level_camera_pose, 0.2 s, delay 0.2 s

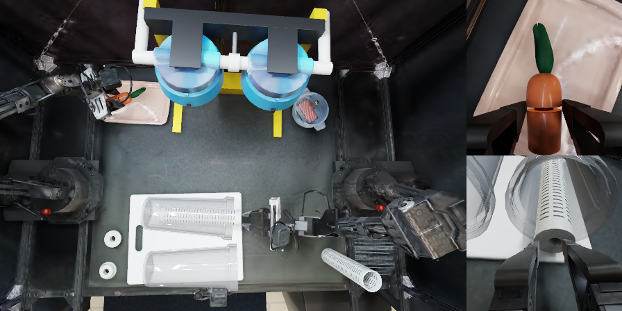R 79 801 -87, -92 39 5, -4 -22 98, 26. L -334 824 302, 38 91 17, 37 2 -93, 39. Camera 856, 5 99 14, 100 -5 0
R520700228408539505496478598026 L416706326538591517537502407039

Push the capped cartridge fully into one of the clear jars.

R511701230405531506499477597025 L416707325538591517539501408054
